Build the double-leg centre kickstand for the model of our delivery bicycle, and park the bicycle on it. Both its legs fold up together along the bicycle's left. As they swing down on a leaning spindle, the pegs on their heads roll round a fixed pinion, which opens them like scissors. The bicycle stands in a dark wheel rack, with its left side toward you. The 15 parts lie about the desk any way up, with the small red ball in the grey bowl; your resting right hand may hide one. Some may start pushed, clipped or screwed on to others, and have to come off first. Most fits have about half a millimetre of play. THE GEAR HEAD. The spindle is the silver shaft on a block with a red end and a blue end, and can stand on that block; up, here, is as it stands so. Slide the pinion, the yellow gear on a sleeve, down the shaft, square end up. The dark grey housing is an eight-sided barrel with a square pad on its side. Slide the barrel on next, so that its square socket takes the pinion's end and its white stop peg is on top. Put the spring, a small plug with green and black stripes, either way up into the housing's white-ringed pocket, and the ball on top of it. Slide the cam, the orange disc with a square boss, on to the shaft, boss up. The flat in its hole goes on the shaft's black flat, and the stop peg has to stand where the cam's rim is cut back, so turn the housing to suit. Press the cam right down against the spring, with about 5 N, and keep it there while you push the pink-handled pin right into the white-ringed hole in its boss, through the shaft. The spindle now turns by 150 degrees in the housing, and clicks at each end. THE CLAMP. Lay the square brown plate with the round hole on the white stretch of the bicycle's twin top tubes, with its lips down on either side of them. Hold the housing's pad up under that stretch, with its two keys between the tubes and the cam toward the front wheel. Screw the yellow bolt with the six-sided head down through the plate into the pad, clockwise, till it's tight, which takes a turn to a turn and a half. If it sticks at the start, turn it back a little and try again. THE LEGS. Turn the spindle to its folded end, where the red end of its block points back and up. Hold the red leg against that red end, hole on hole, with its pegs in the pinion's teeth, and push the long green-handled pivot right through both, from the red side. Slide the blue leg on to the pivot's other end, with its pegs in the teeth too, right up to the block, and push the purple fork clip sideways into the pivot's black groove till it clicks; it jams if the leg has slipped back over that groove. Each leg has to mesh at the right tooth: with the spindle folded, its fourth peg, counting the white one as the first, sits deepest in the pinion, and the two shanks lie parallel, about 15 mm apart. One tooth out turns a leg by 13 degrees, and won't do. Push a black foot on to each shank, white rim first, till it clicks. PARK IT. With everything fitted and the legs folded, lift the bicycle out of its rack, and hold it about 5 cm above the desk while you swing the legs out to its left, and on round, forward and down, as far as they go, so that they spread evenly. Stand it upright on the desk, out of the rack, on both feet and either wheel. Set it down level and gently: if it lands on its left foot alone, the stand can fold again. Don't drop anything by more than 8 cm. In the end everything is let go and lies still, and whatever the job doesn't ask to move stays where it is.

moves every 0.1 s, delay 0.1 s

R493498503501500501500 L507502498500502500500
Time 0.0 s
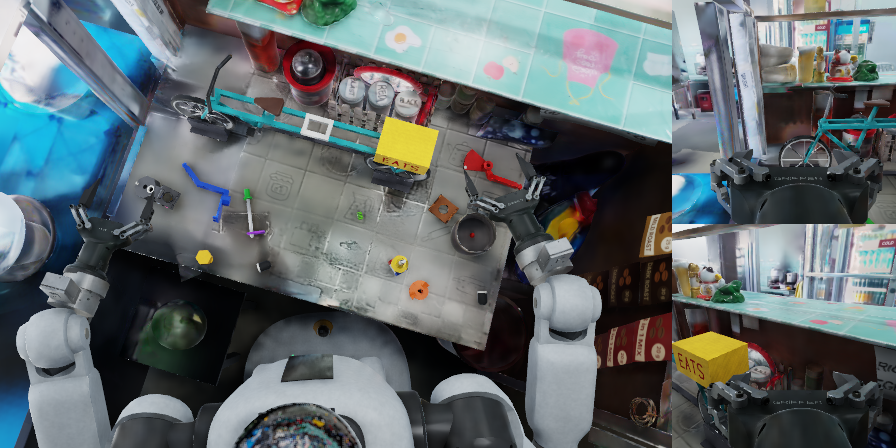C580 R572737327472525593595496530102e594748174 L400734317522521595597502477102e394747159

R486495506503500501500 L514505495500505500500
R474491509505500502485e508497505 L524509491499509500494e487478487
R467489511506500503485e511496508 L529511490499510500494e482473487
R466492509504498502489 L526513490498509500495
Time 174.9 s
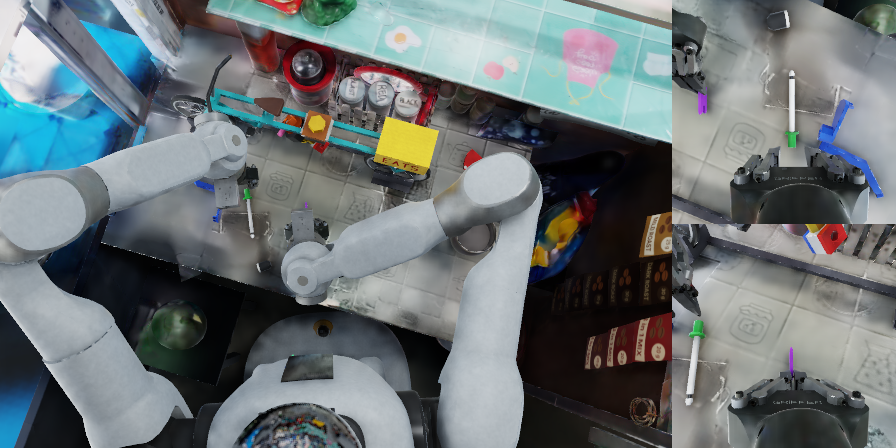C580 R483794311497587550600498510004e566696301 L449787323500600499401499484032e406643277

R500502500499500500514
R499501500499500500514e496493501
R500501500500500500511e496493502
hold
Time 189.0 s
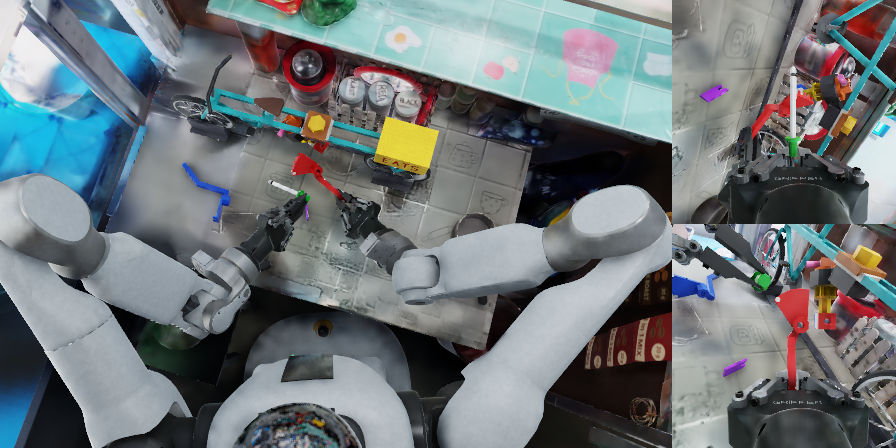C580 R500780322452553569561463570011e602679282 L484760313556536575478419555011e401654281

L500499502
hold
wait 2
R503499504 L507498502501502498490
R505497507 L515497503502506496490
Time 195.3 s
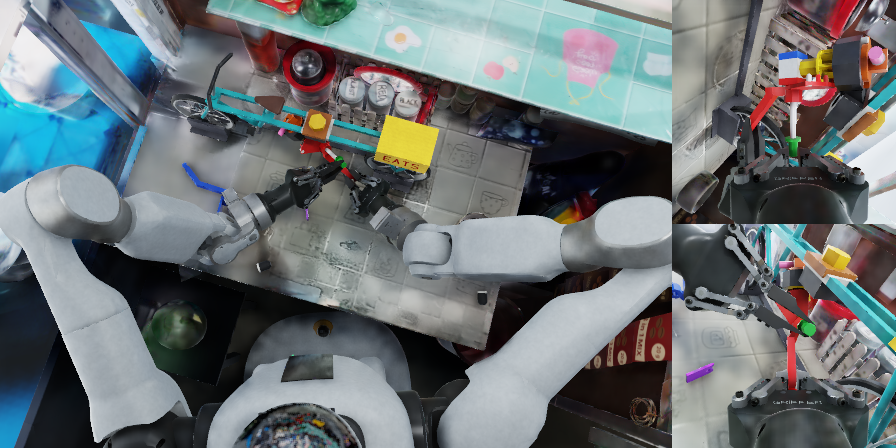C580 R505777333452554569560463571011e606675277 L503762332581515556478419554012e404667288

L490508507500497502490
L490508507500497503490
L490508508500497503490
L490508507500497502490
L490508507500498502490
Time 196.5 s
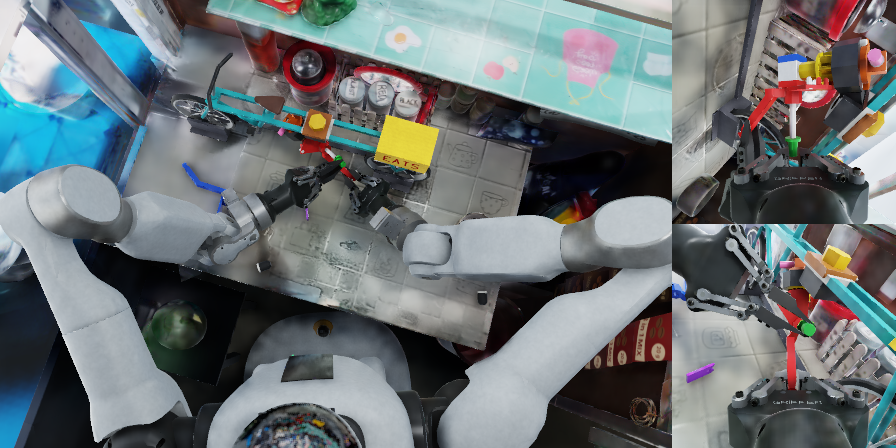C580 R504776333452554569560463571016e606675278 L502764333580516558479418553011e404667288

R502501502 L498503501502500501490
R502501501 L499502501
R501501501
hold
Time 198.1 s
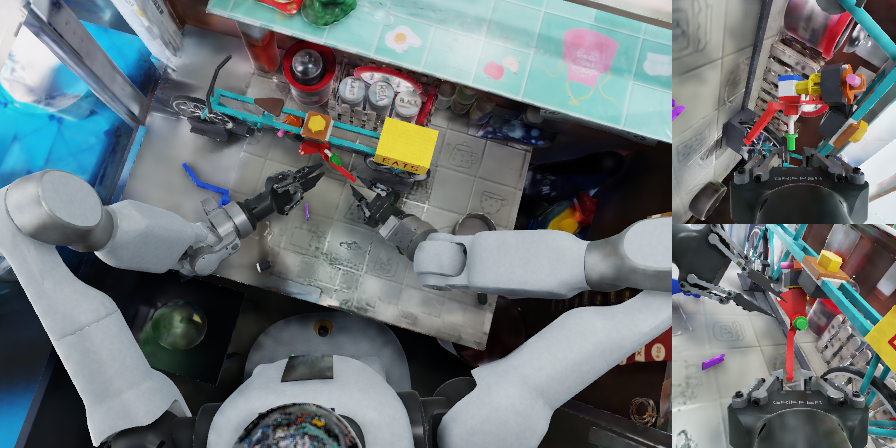C580 R510772326454558567559464572021e613670269 L491764329578519560480417552023e399663284

R512503484487502492506 L474500486492495507500e502469489
R512500486486502492509 L474502486489493508500
R511501485486501491506 L476504488487491509500
R513502486486501490508 L477503490487491509500
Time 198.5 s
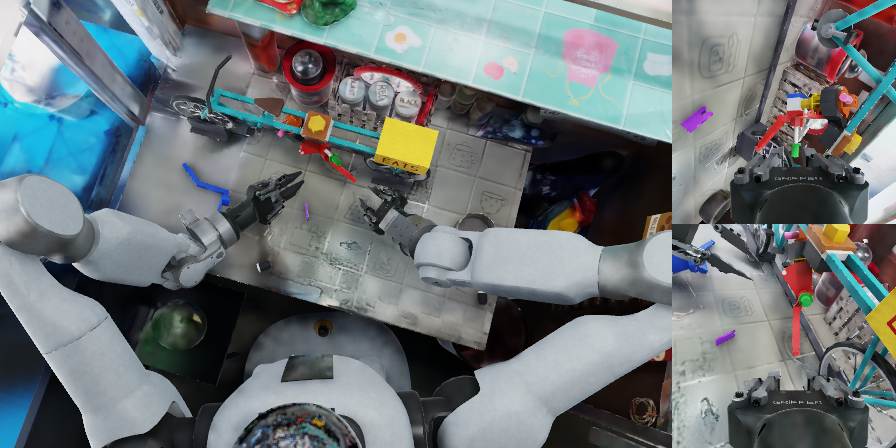C580 R516775319464575555558472576029e614665265 L480765325569534564483422560023e399652279

R512502485485501491506e490480503 L479503489487491510500
R515503486486503492508 L478503489487491510500
R518503486487505492505 L479502488488492509500
R523504482488507494500 L480503490489492508500
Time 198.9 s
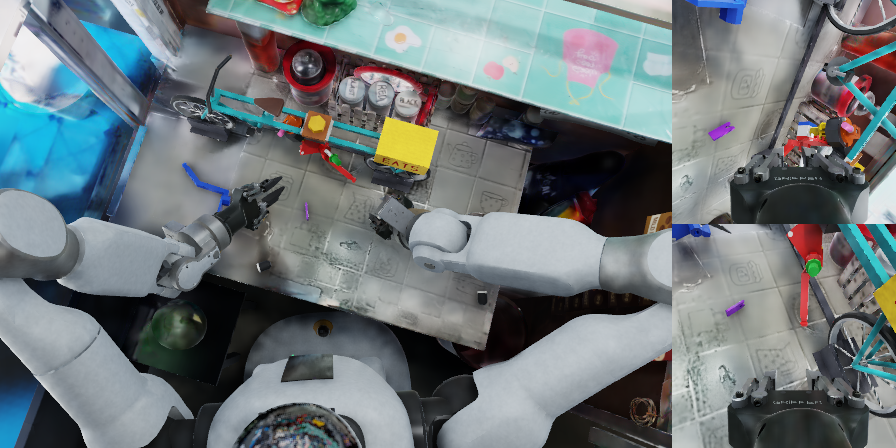C580 R522777312476589538558482579038e611657265 L469767322553555564484432571023e402638272

R526503482490509497500e497480490 L483503491490493508500
R521503485493508498500e493478492 L490501493493496505500e500485485
R523503484494508498500 L496499496496498503500e494493489
R527505479492510499500 L496500497497498502500
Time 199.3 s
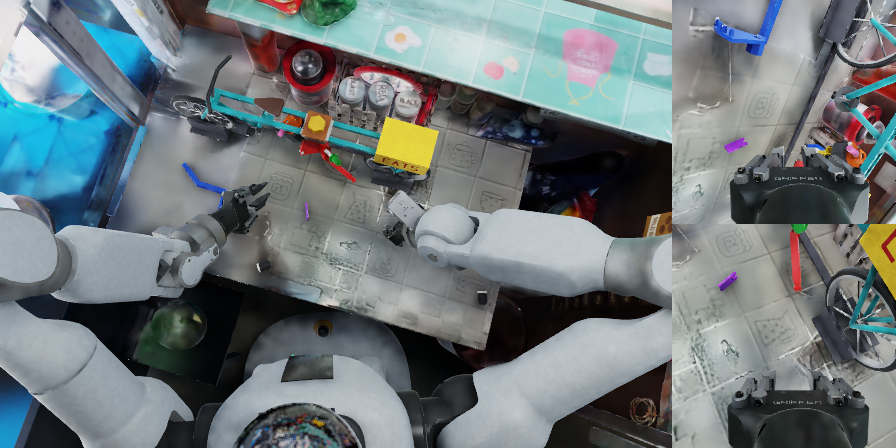C580 R531778306484595528566489574039e609651263 L462768319541567561483439578023e405629265

R525505480492510499500e502487485 L497500497497499502500
R524504481493510499500e497482488 L499500497492489491500
R528504479493511499500 L501499499487479481500
R525504480493510499500 L504499498487479481500
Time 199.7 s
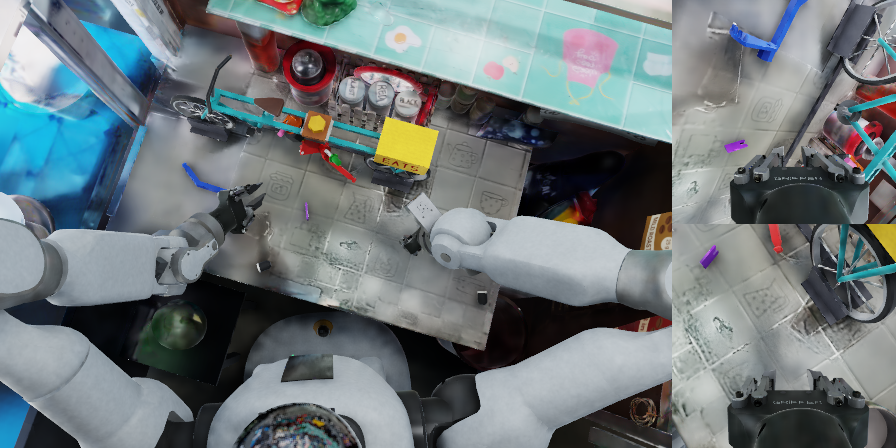C580 R542780298490597520576495564039e610647257 L460768319538570560469448580023e401629262

R525504479493510499500e497485488 L505499498487480481500
R528505478492511499500e492479489 L505499497486478478500e463519489
R526504480493510499500 L504499498488480481500
R526504481493510499500 L505498498487480481500
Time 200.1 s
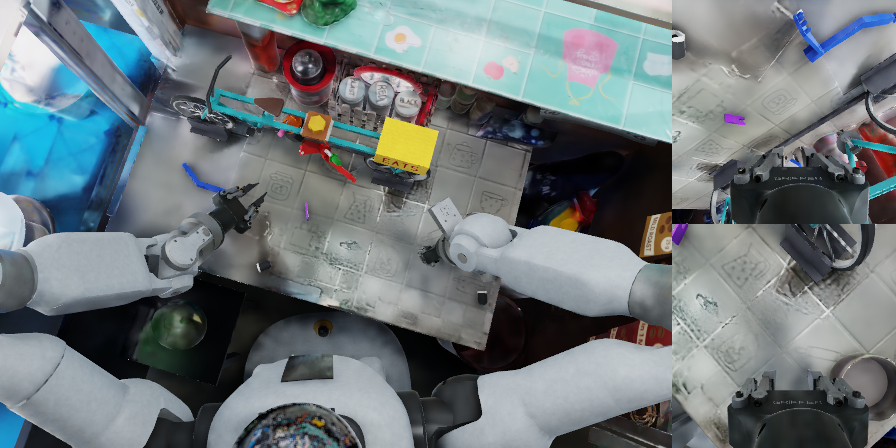C580 R552782290493599511585500553039e610642252 L460768319538571559433477571023e387635258

R528505479492512499500e494485491 L505498498486477478500
R525505482493511499500e488482497 L504498499488480481500
R528503482493511497500 L501500497493489492500
R528504479491513497500 L498500497496496500500
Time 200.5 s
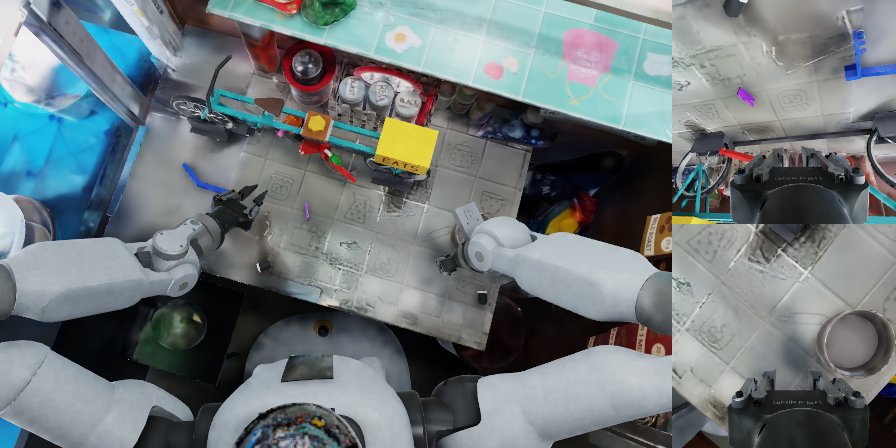C580 R562784282496600501592503539039e608638249 L461768318539571558413507549023e377642254

R520503485493509498500e487488504 L499501497
R518501488493509496500e479485514 L493501498495497503500
R520501485491512493500 L485505495492494506500
R522502483489513492500 L481504497491492508500
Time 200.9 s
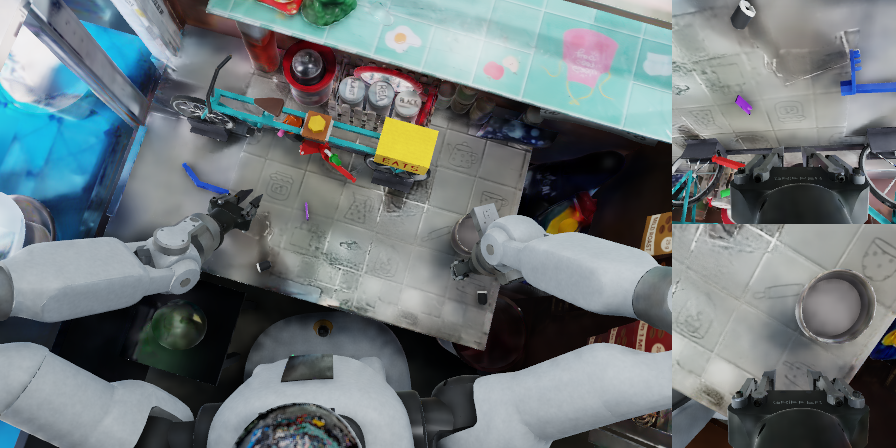C580 R570785276500600490597502523039e603633251 L457770317532578554410508543023e378640254

R520501484489513492500 L480506495489492509500
R519501486490512492500e476494524 L480505497489492510500
R518501487491511492500e476496524 L479505497490492510500
R514501490493508494500 L480505498490492509500e511494505
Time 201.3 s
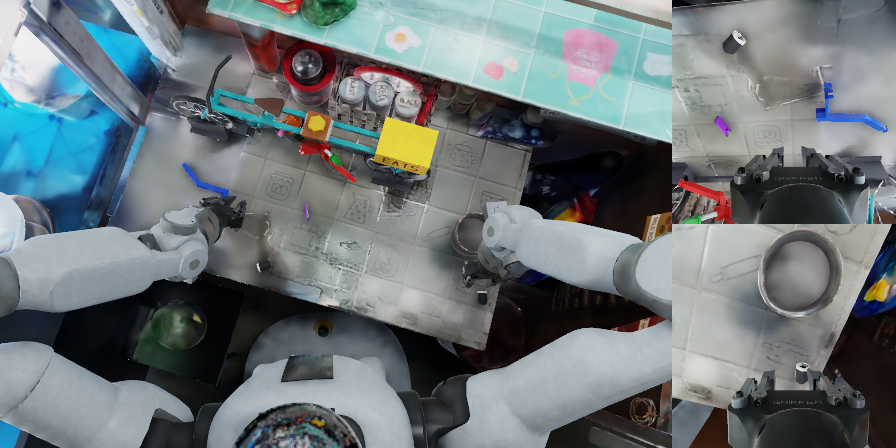C580 R577785270507597475600494505039e596631259 L448773313514589543405501530023e383635254

R509500494495504496500 L482504498491493507500e509497506
R505500496497502498500 L488503500494495505500
R502500498 L490503499495496504500
L492503499496496504500
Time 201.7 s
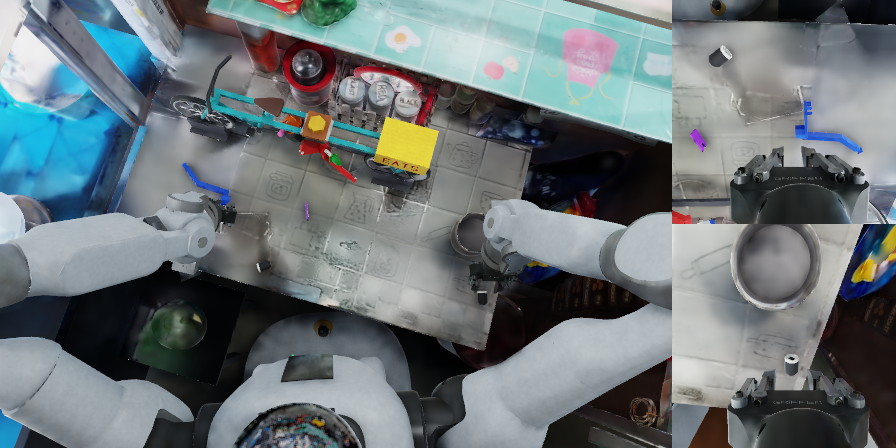C580 R581785268510595469599489500039e591631263 L441776312501595532402494521023e387633256

L493502500497497503500
L495502499497498503500
L495502499497498502500
L496502499497498502500
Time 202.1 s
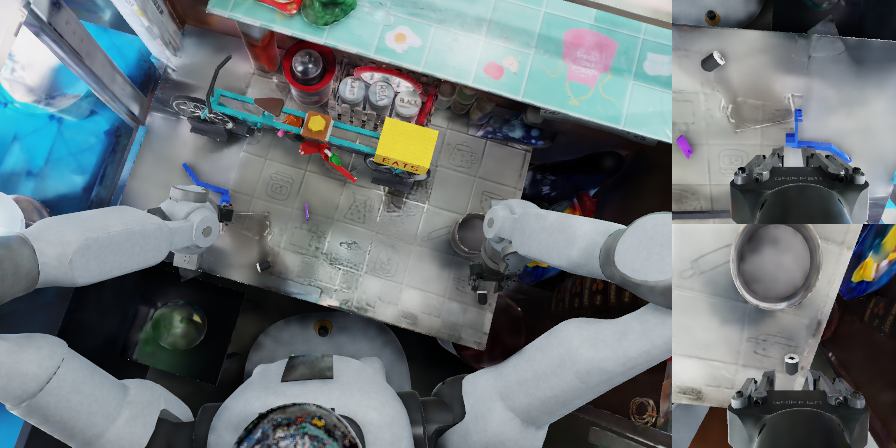C580 R581785268510594469599489500039e591631263 L437777311495596527402490517023e390633258

L495502499497497502500
L497502500497498502500
hold
hold
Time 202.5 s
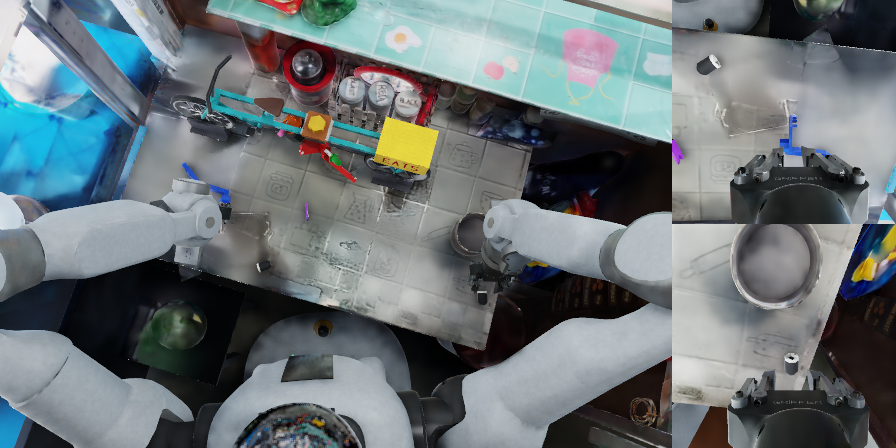C580 R581785268510594469599489500039e591631263 L435778311492597523402488514023e392633260

hold
hold
R501507498502500500500 L501505501
R502513496503500500500 L500510502
R501517492502500500495 L499515503
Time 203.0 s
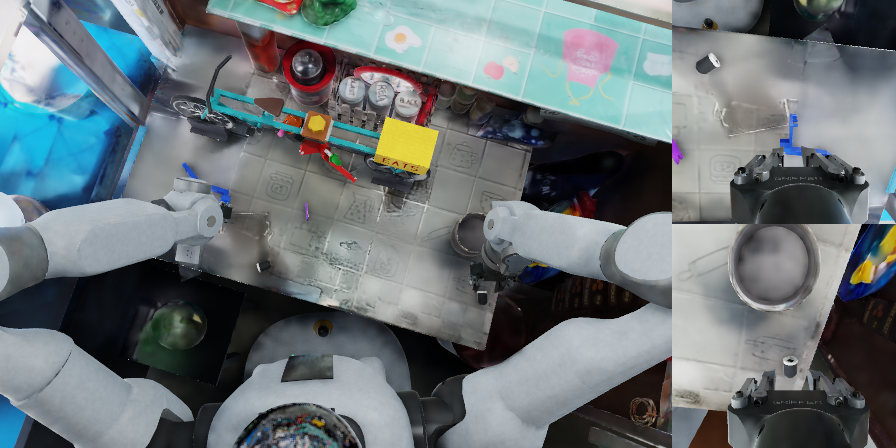C580 R581787268511595471599488499039e592632263 L435779311492597523402488514023e392633261

R500515493502500500495 L499516504
R500513494e517513496 L499515504
R500510495501500501500e519512493 L499511503
R497507498 L499509503501500500496
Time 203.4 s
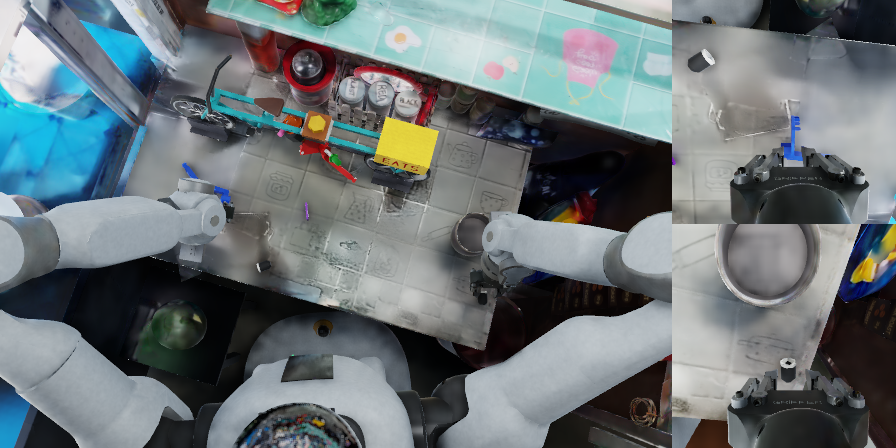C580 R583792265512595473599488499035e596636264 L435785312492597523402488514023e393637265

R498504500 L499508502
R499503499 L499508501
R499503500e511507494 L499507502
R498502500e513507492 L499506502
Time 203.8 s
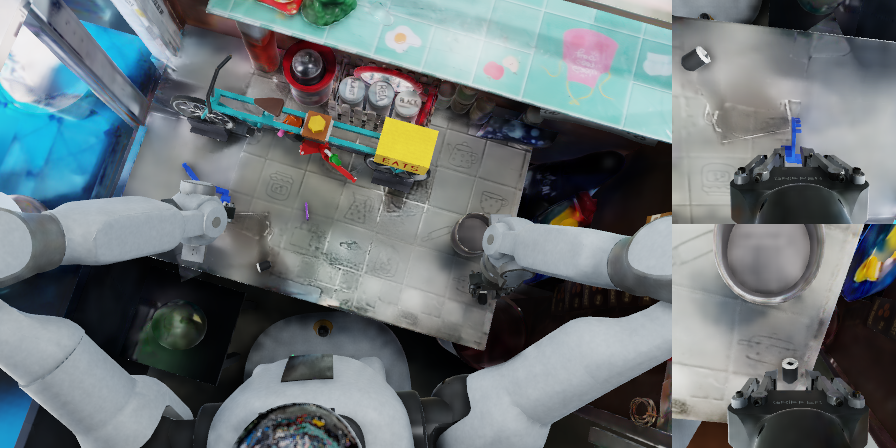C580 R583794264511596473599488499035e599638263 L435788313492597523402488514020e394639268

R496501501501500501472 L499505502
R497500502501500501472 L499504502
R498500502501500501481 L499502501500500500480
R498500502501500500489 L499501501500500500480
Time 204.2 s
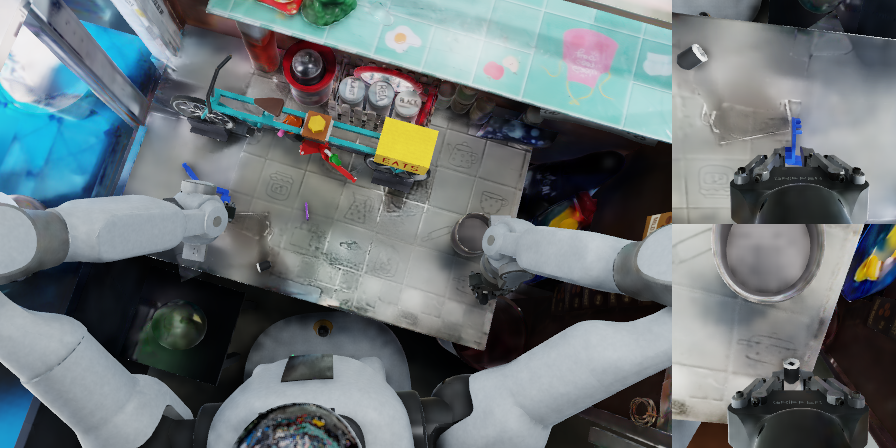C580 R582794264511596473599488499020e602640262 L435789314492597523402488514016e394640269

R499500501500500500489 L500501500500500500488
R499500500500500500489e504502498
Re504502497
hold
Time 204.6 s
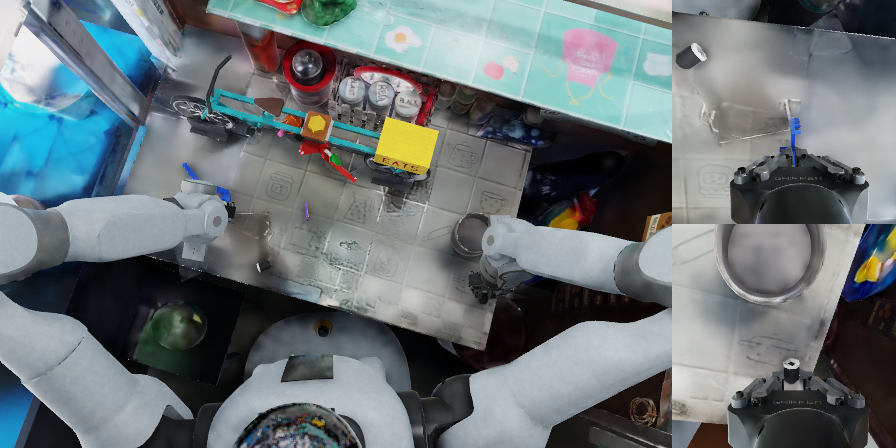C580 R582794264511596474599488499020e602640261 L435789314492597523402488514004e394640269

hold
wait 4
R497494499 L500492500
R494488499 L500484500
R488484503500496501490 L500472502500500499496
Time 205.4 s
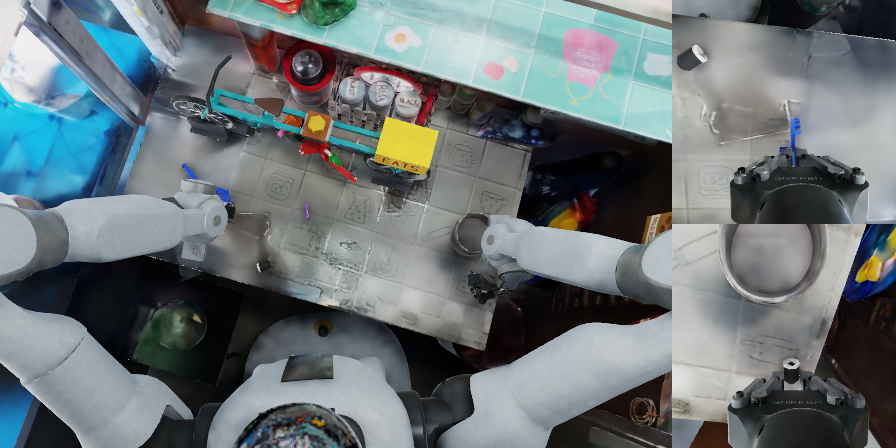C580 R581793264510596474599489498020e602639260 L434788313492597523402488514004e394639268

R483483506500493501490 L501465503499499498496
R484487506501494501490 L502469504
R480491509501490502490 L505470509499497495496
R473493513500486503490 L506467511496494491496
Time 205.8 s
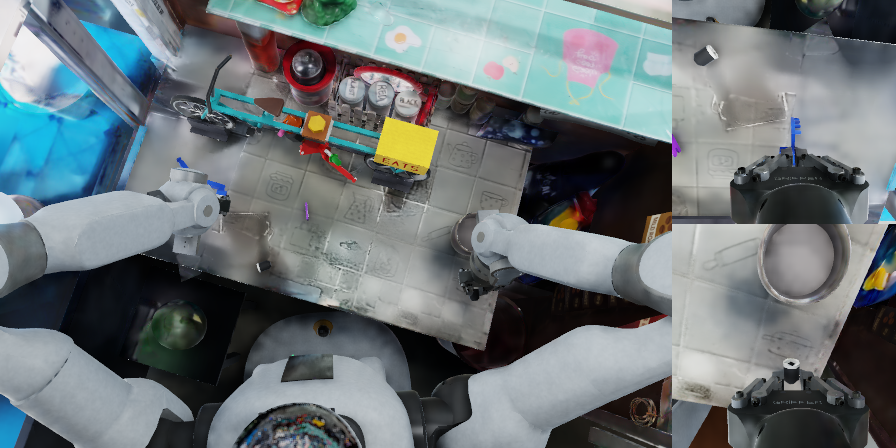C580 R575787267511596475599491507020e599635260 L435777314494598520401491513004e392633260

R479496511500490502490 L503473514499495493496
R479498512500489502490 L504476516498494492496
R474498515500486503490e474495520 L507475513494492488496
R479499513501489503490e472492518 L504477518498494491496
